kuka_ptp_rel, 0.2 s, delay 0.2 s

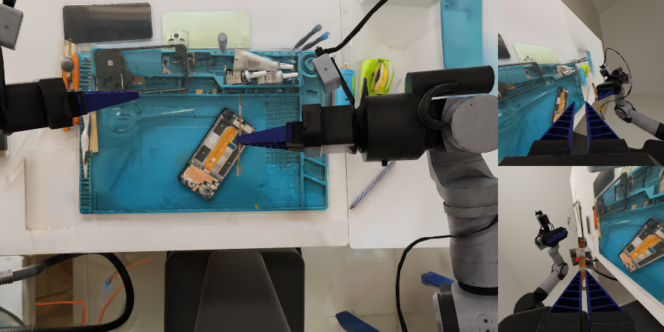R joints -24 -26 8 -87 -104 82 -76, 330 -11 178, 1 97 -23, -11 -23 -97, 9. L joints -16 48 -1 -98 105 71 86, 387 143 201, 27 -86 -44, -20 -49 85, 22. Camera 290 12 699, 0 -6 -100, 1 -100 6

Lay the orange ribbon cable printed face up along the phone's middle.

R: PTP_REL {A1 -3.74, A2 -1.94, A3 5.49, A4 -6.11, A5 9.56, A6 -0.29, A7 15.61}
R: GRIP(0.0)
L: PTP_REL {A1 4.18, A2 3.85, A3 1.41, A4 -9.11, A5 -12.21, A6 -4.81, A7 -6.94}
L: GRIP(23.3)
